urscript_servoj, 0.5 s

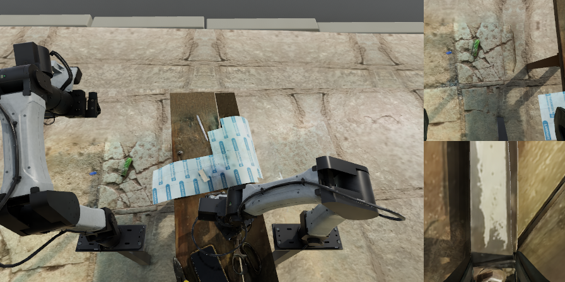R joints 84 91 46 -46 0 49, 25 -74 16, 0 -1 -100, 57 -82 1, 31. L joints 13 78 98 -83 5 10, 280 359 302, 45 1 -89, 3 -100 0, 98. Camera -180 -7 873, 53 0 -85, -1 -100 0
servoj([1.4679, 1.5824, 0.8064, -0.8052, 0.0014, 0.8631]) # right
rq_move(174) # right
servoj([0.2288, 1.3635, 1.7054, -1.4527, 0.0895, 0.1819]) # left
rq_move(0) # left

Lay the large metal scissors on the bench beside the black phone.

servoj([1.5159, 1.4748, 0.8119, -0.9235, 0.0018, 0.9148]) # right
rq_move(216) # right
servoj([0.3163, 1.3295, 1.4911, -1.3894, 0.3197, 0.2145]) # left
rq_move(88) # left
